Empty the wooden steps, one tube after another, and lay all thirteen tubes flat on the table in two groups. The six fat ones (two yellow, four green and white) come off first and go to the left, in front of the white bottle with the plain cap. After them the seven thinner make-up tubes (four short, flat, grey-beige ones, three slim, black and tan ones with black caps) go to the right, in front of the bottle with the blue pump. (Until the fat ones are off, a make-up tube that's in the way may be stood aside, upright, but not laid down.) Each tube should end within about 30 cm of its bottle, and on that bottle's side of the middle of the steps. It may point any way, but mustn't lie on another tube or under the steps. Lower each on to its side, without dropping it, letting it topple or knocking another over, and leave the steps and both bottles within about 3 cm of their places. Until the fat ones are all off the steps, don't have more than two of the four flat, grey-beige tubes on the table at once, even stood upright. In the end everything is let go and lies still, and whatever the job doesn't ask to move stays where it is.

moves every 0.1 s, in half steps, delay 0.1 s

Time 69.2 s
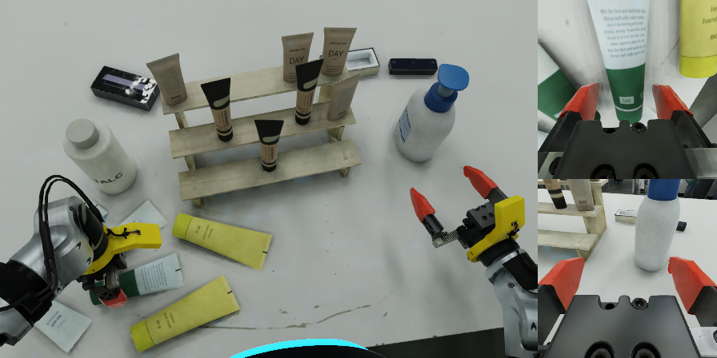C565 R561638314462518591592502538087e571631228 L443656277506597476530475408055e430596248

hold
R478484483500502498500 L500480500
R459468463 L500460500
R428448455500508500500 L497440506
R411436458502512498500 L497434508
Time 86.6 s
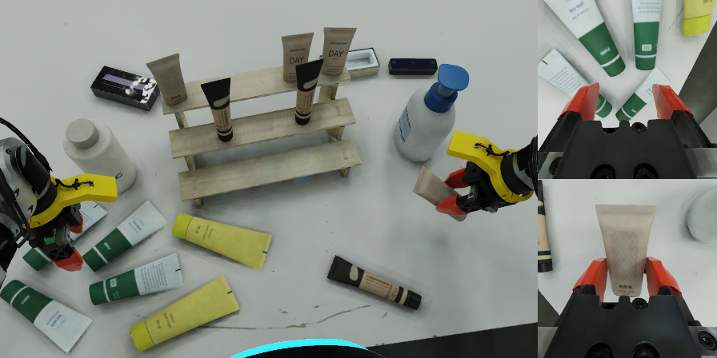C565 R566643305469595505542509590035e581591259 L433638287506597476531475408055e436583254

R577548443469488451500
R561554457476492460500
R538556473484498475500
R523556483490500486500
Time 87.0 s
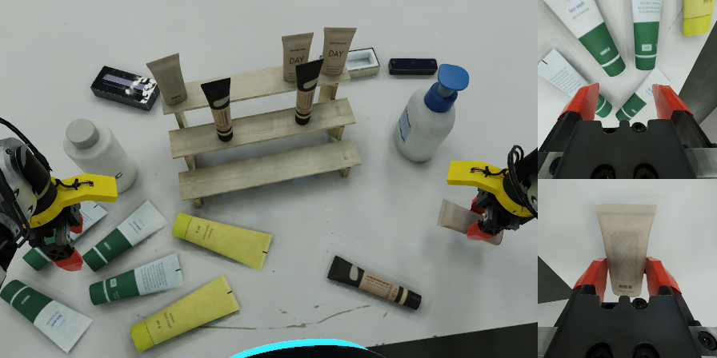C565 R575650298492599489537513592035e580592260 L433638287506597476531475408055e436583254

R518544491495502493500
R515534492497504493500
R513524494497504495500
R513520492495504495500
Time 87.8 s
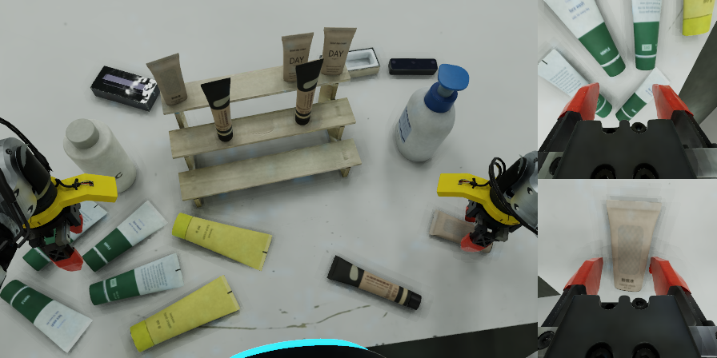C565 R576657298494599488537513592048e580595261 L433638287506597476531475408055e436583254

R511506492497504495500
R511508492497504495500
R511506492
R509504495
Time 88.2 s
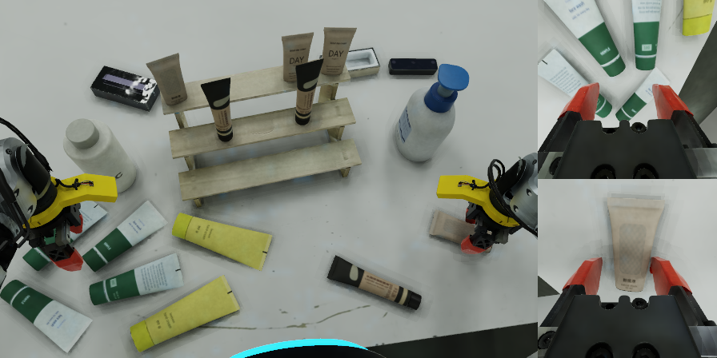C565 R576657297494599488538514592049e580595261 L433638287506597476531475408055e436583254

R505502497
hold
hold
hold
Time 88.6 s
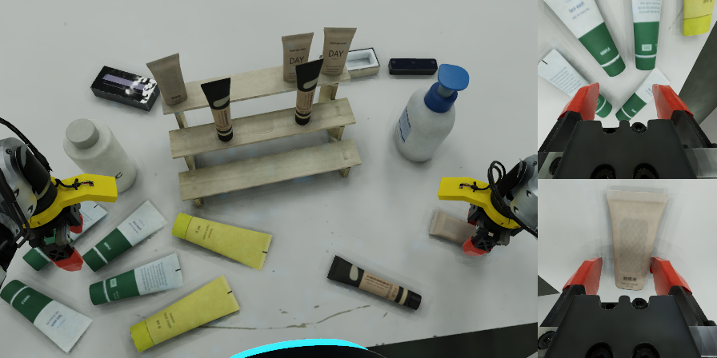C565 R577658297495599487538514591049e580595261 L433638287506597476531475408055e436583254

hold
R500480500
R500460500
R484442512504502501500
R466436523508502501500
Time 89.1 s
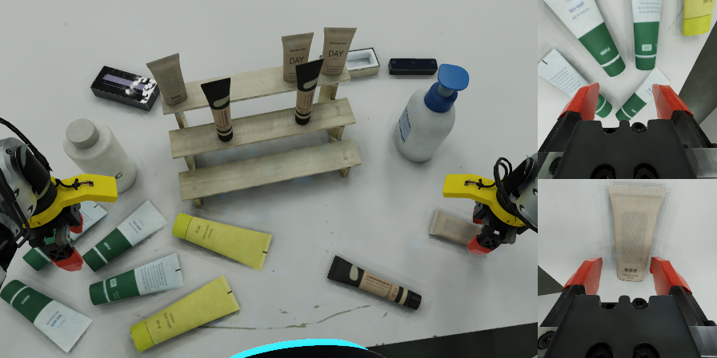C565 R577652297496599488540513591049e580593261 L433638287506597476531475408055e436583254

R434452547518508503500
R411472563526512502500
R392484573535516507500
R383484575539520512500
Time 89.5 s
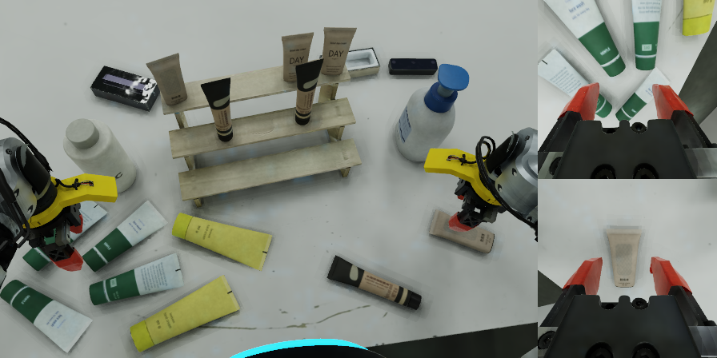C565 R564647307495600502544501590049e577593265 L433638287506597476531475408055e436583254

R382476573545524523500
R378470570550524532500
R388458560553524540495
R393450553554524545495
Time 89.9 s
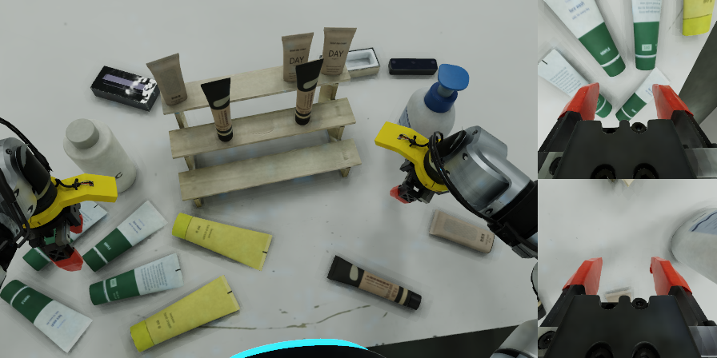C565 R544645318483594529558485580047e573601269 L433638287506597476531475408055e436583254

R406440544557524551500
R413434541558522555500
R424428537560522556500
R428424536562522556500
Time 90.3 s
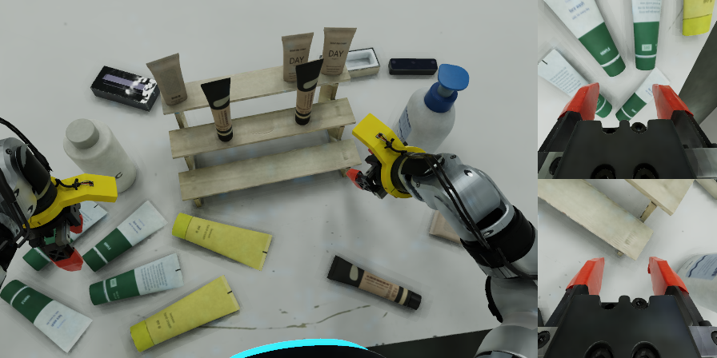C565 R530639324465573559574483565044e568617267 L433638287506597476531475408055e436583254

R437428529562522556500
R442430526560520556500
R452436525561520554500
R454440521559518551500
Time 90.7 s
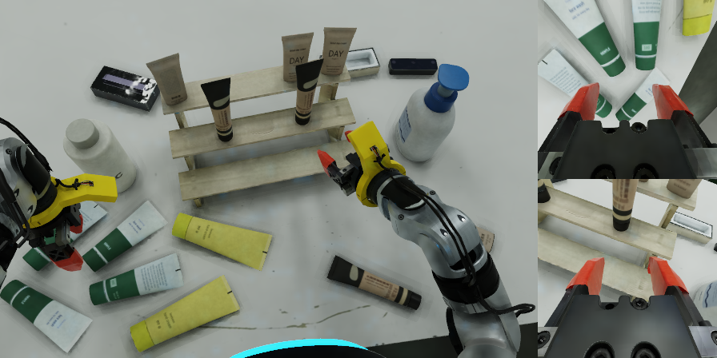C565 R520632328457538582587491549044e561631260 L433638287506597476531475408055e436583254

R461452520554516547500
R464464521546512541500
R474476512531506525500
R482482501516500513500
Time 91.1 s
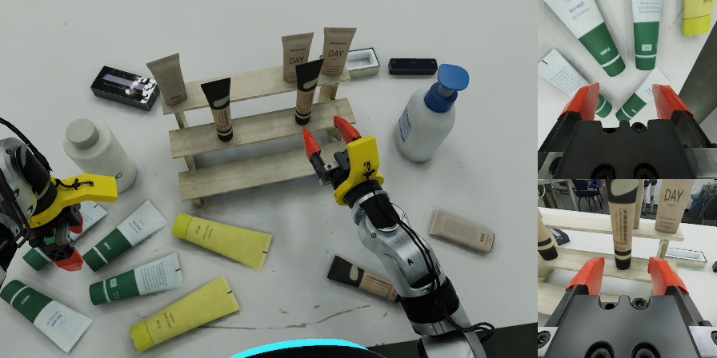C565 R516628332462506592593501538044e556637254 L433638287506597476531475408055e436583254

R484486496507496505500
R485488494505496505500
R485490494503496505500
R483488493503496505500
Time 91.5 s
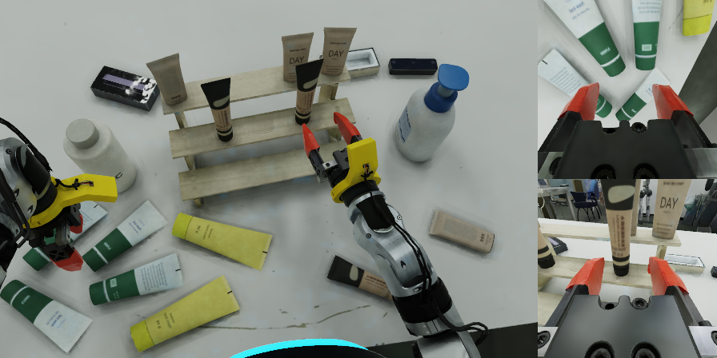C565 R516628333463504593593501537044e554638253 L433638287506597476531475408055e436583254

R489490494
R492494497
R494496497
hold
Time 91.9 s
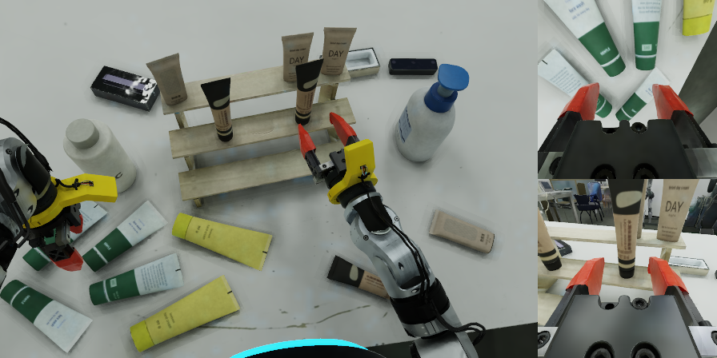C565 R515627332461503592592502539044e554638253 L433638287506597476531475408055e436583254

hold
hold
hold
R495498519
R488498537
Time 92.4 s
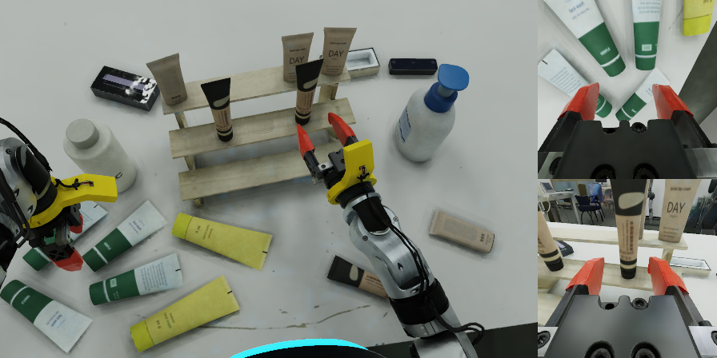C565 R514626332461502592592502539044e553638255 L433638287506597476531475408055e436583254

R487502549
R485506548
R490508539
R491508531
